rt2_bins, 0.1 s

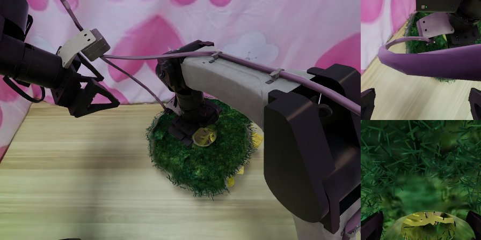R 330 -1 88, -1 -14 -99, 78 -62 8, 80. L 316 195 270, 31 -55 -77, -78 -61 12, 90. Camera 55 5 578, 54 8 -84, 9 -100 -4

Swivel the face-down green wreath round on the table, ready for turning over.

0 128 128 128 128 128 114 17 128 128 128 128 128 128 0
